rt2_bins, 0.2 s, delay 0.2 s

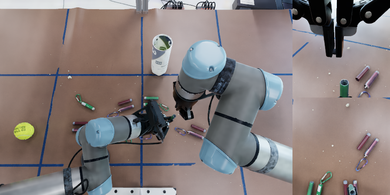R 383 -139 176, 0 0 -100, -98 -22 0, 7. L 361 -113 84, 26 -73 -63, -94 -34 0, 11. Camera 186 -20 795, 35 -1 -94, -2 -100 1

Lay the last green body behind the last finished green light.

0 127 130 129 128 128 128 255 129 127 130 122 126 125 255
